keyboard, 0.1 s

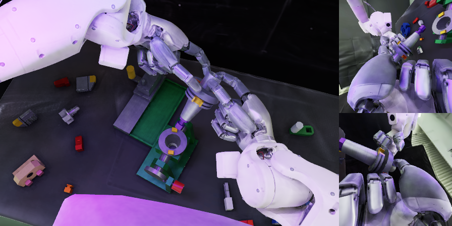R 84 491 278, -76 -22 61, -27 -75 -60, 27, tips -44 -77 198, -43 -114 200, -21 -75 99, -2 -79 92, 15 -87 82. L 49 500 280, 46 52 -71, 27 68 68, 89, tips -61 49 199, -63 153 198, -20 75 102, 0 77 96, 19 83 84. Camera 796, 0 92 40, 100 0 0

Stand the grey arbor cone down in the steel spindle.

R> x27 L> d1 f1 s2 z2
